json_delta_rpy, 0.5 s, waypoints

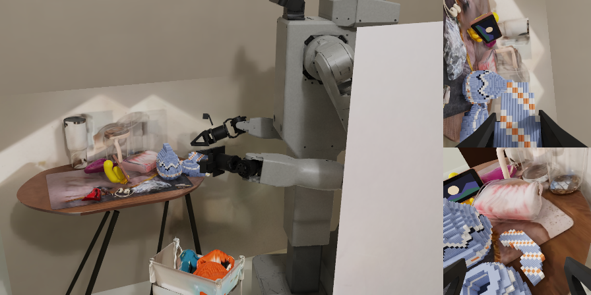R 441 -255 107, 94 -3 -35, -15 -94 -30, 89. L 444 96 176, 74 -67 -5, -3 -10 99, 40. Camera 563 1790 832, -11 -93 -34, -99 12 0

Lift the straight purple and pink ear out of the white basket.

{"right": {"position": {"x": 0.9, "y": -0.3, "z": 2.0}}, "left": {"position": {"x": -11.5, "y": -18.4, "z": 20.2}, "rotation": {"roll": -6.2, "pitch": 2.1, "yaw": -3.4}, "grip": 0.38}}
